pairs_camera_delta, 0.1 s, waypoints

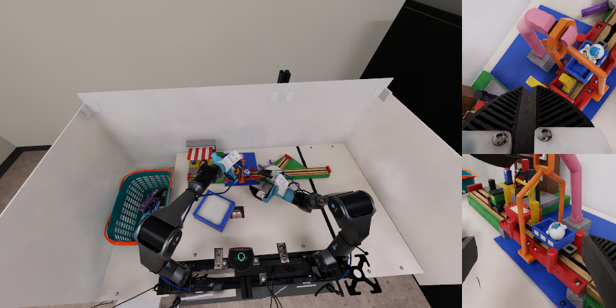R 128 130 867, -79 -32 52, 59 -64 50, 89. L -2 54 863, 33 -7 94, 62 77 -16, 0. Camera 866, -1 -62 -79

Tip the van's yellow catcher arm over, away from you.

R: position x=+1 y=+0 z=+0 rotation rx=-0.2 ry=-0.2 rz=-0.1 grip=+1 | L: position x=+8 y=-1 z=+25 rotation rx=-0.4 ry=+0.1 rz=+0.3
